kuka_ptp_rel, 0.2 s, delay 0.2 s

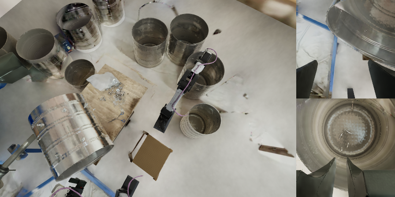R joints -98 130 97 -19 -5 -6, -66 -857 27, 0 -62 -78, -100 1 0, 17. L joints 16 58 75 -51 14 10, 275 352 305, 83 -2 -56, -2 -100 0, 87. Camera -9 -16 1324, 14 -27 -95, -88 -48 0

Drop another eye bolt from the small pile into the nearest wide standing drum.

R: PTP_REL {A1 0.03, A2 0.03, A3 0.05, A4 0.06, A5 0.06, A6 0.04}
R: GRIP(18.2)
L: GRIP(87.0)
